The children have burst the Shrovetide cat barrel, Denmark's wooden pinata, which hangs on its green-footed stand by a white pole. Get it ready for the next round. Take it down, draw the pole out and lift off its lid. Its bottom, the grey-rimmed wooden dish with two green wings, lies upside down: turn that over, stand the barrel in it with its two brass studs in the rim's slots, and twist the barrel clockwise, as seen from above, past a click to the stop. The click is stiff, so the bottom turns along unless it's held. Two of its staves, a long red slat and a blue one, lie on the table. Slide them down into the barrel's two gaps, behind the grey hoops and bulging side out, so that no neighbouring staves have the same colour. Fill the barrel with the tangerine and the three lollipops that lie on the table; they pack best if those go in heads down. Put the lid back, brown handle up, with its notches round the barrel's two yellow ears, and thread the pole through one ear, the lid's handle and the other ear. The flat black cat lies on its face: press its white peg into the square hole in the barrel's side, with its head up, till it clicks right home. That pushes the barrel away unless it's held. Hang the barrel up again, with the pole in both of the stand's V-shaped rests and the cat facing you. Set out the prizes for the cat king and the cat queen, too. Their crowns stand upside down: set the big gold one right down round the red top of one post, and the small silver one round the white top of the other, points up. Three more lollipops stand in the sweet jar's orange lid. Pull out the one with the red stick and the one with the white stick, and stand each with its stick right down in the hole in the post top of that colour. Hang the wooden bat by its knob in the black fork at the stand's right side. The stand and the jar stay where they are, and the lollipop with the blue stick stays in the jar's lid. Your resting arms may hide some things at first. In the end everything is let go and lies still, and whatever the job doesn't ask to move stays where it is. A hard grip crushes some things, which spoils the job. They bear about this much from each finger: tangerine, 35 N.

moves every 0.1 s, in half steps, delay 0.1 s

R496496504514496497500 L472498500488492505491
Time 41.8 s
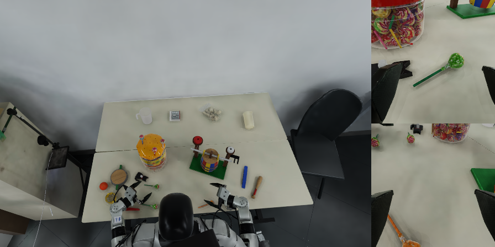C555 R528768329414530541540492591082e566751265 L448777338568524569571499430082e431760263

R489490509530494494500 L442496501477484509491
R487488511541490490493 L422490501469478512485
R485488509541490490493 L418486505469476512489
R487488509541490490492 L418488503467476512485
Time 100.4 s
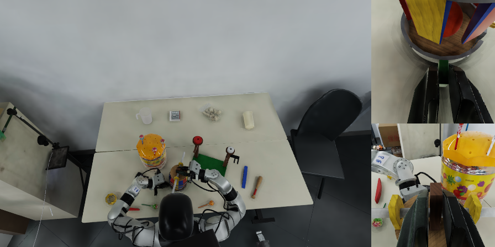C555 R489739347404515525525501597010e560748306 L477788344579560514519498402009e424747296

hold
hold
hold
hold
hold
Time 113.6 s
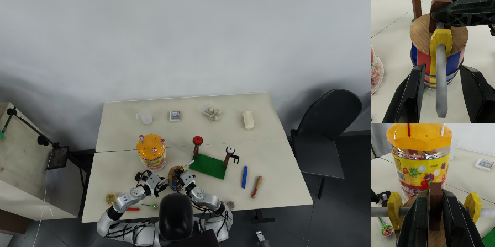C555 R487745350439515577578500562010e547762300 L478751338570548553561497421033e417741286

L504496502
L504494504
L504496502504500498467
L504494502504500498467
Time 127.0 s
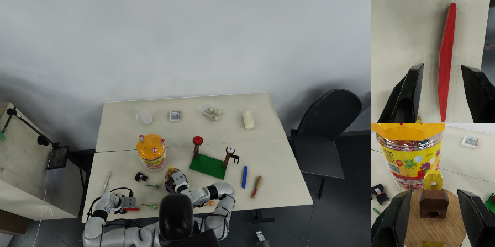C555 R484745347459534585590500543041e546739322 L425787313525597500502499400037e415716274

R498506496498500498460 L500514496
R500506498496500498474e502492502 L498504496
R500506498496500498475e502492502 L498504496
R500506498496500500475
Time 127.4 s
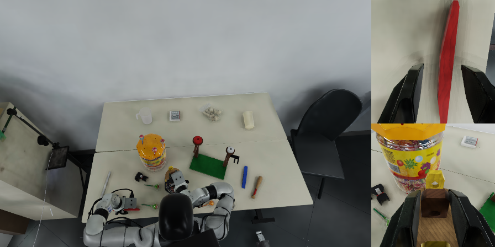C555 R484745347460534585590499543026e546739322 L425789313525597500502500400037e415716276

R500506498 L498502496
R498504498498484500490
R498504498498468498490
R496502494500456498490
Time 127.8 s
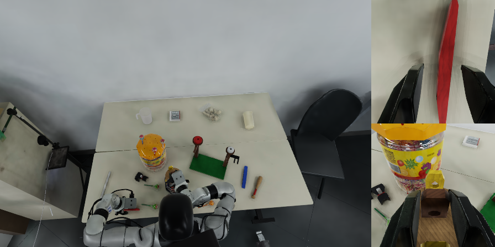C555 R484745348454534582587500549026e550737321 L425789312525597500503499400037e415716276

R492502492498452498490
R491502489498452500490
R491504489498452500490
R492504492500452500490
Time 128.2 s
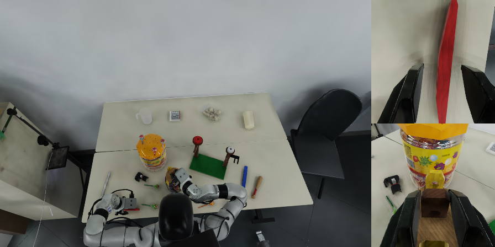C555 R484745347434535566571501571026e560732316 L425789312525597500503499400037e415716276

R492504492500452498490
R494504494498452498490
R496506494498452498490
R500506496500454498490
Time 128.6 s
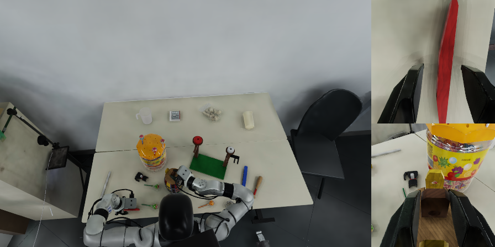C555 R482745346417535544547501588026e564729313 L425789312525597500503499400037e415716276

R502506496500456498490
R502506498500456498490
R504506498500456496490
R504506498500454496490
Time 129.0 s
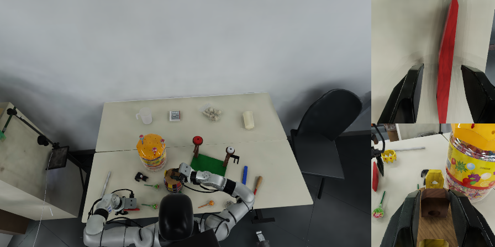C555 R482745345408534520522501598026e564728313 L425789312525597500503499400037e415716276

R504506498498456498490
R504506498498456498490
R506506498500456498490
R508506498500456496490
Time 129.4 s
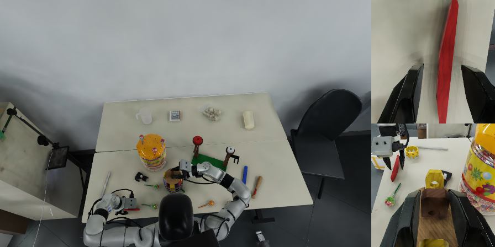C555 R482745344406533494494501600026e559728317 L425789312525597500503499400037e415716276

R508504500500456496490
R508504502500458498490
R510504503500458498490
R510504501500456498490
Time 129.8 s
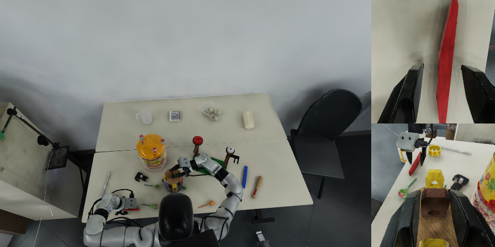C555 R482745344411533468466501594026e551729322 L425789312525597500503499400037e415716276

R510504501500458496490
R512482505502474498490
R512458505502490498490
R518434497502502498490
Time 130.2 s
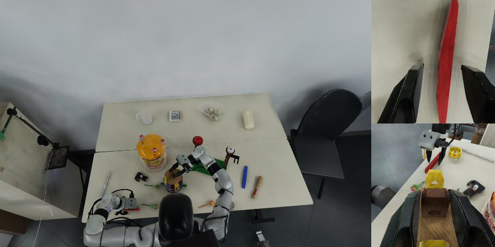C555 R483743343420535452449502586026e544727326 L425789312525597500503499400037e415716276

R521418491500508502490
R513436489500504504490
R525454475500510504490
R548464471502520504490
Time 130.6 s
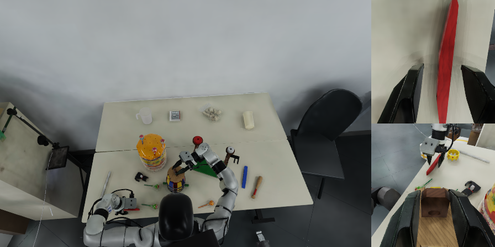C555 R487735343417536457455502589026e551722323 L425789312525597500503499400037e415716276

R560462459500522504490
R555470455500520506490
R559478457502522506490
R548484465502518506490
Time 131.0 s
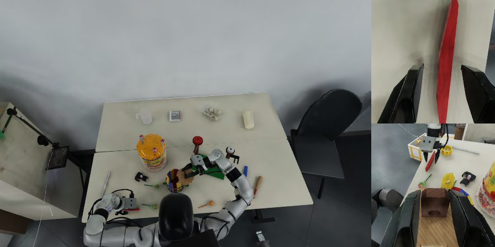C555 R501733338411537473472504596026e564719312 L425789312525597500503499400037e415716276

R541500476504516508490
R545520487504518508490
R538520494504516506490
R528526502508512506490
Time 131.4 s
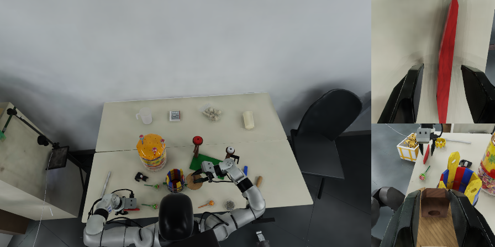C555 R510737334408537484484504599016e572718302 L425789312525597500503499400037e415716276

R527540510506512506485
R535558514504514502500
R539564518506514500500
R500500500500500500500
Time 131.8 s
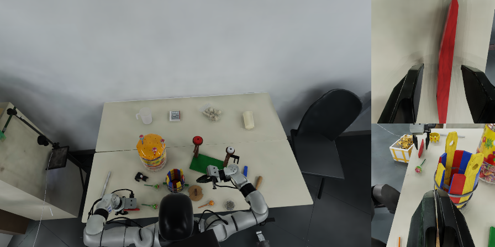C555 R515747335407535490491504600000e573719298 L425789312525597500503499400037e415716276

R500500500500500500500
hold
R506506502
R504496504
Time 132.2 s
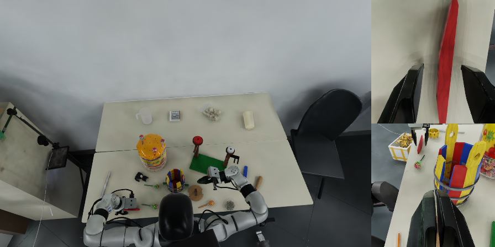C555 R515747335407535489490504599000e573720298 L425789312525597500503499400037e415716276

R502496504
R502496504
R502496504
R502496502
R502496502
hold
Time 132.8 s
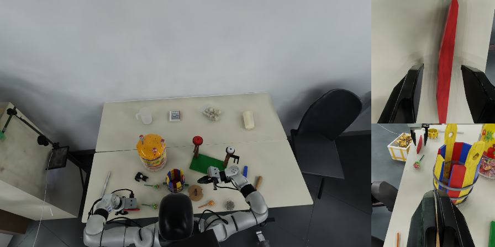C555 R515747335407535490490504599000e573720298 L425789312525597500503499400037e415716276

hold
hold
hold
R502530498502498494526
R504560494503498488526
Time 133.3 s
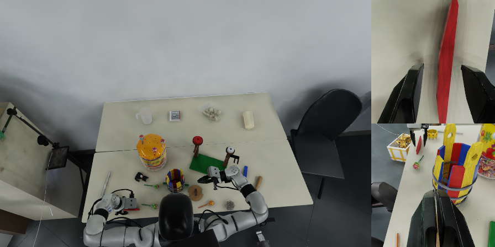C555 R515747335406534490491504600008e573721298 L425789312525597500503499400037e415716276

R506582492505496482517
R507586490505496482524
R504588492505496482523
R504578492505496484512
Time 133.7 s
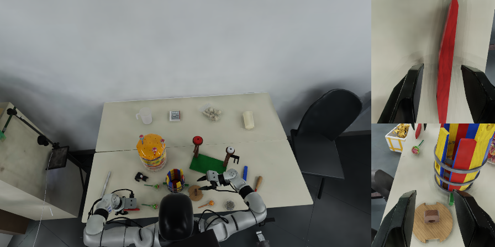C555 R516761334410542490490502599046e573725299 L425789312525597500503499400037e415716276

R500572492505496484512
R498566492503496486512
R498554492503498490507
R494546494500498494500
